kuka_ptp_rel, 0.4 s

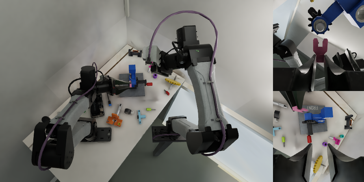R joints 5 62 76 -74 -43 -77, 212 -94 273, 30 71 -63, 93 -8 35, 30. L joints -7 55 18 3 60 -103, 191 17 173, 32 -91 -28, 70 3 71, 15. Camera -192 -8 837, 47 -2 -88, -2 -100 1

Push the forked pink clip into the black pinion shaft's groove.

R: GRIP(30.2)
L: PTP_REL {A1 0.51, A2 4.16, A3 0.65, A4 1.46, A5 1.54, A6 1.38}
L: GRIP(0.0)
